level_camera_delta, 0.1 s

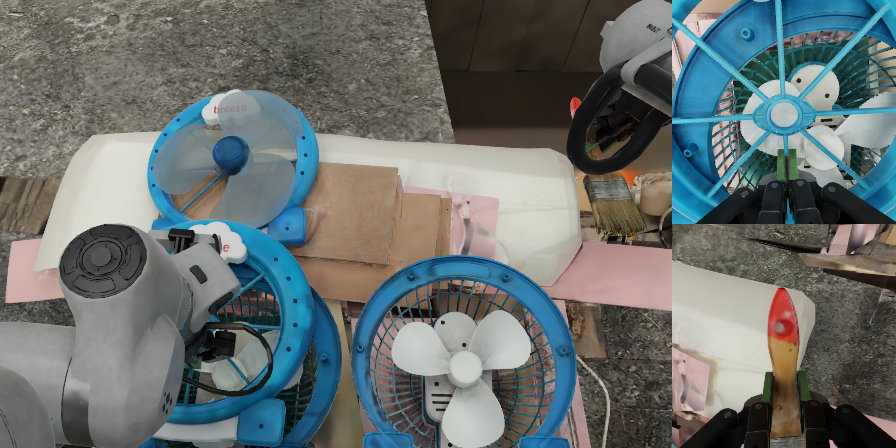R 375 844 632, -25 96 14, 95 22 21, 24. L -175 847 308, 2 99 12, 100 -1 -7, 4. Camera 971, 0 86 51, 100 0 0

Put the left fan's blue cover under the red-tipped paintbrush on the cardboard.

R500500500500500500476 L500483503500500500496
